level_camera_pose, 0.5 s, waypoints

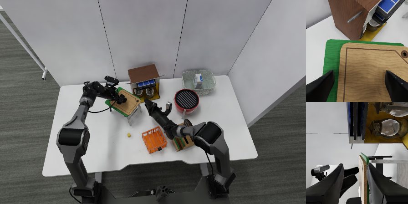R -28 868 508, -60 4 80, 4 100 -2, 36. L -188 867 545, 38 86 34, 83 -16 -54, 80. Camera 1035, 0 86 51, 100 0 0
R493717377440504580504600498036 L453717386538586534583484446080

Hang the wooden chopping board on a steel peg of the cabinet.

R489721363418509557508600495036 L453717386538586535583485446080
